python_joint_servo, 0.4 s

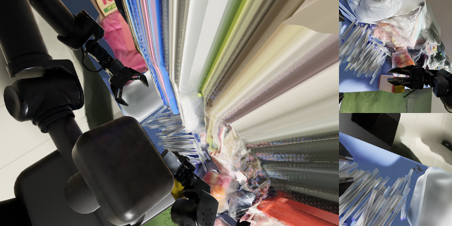R joints 1 -47 58 -139 27 44 56, 166 -38 111, -8 53 -85, 96 26 6, 25. L joints 48 105 -26 -117 33 -40 -7, 184 219 191, 19 -86 -47, -98 -21 0, 96. Camera 160 -32 1087, 10 15 -98, 84 -54 0
right.servo_j([0.022, -0.825, 1.006, -2.423, 0.470, 0.775, 0.976])
right.gripper.move(0.025)
left.servo_j([0.844, 1.830, -0.445, -2.035, 0.572, -0.702, -0.114])
left.gripper.move(0.096)

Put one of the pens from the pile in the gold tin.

right.servo_j([-0.329, -0.617, 1.355, -2.185, 0.743, 0.614, 1.295])
right.gripper.move(0.024)
left.servo_j([0.844, 1.831, -0.445, -2.035, 0.573, -0.702, -0.114])
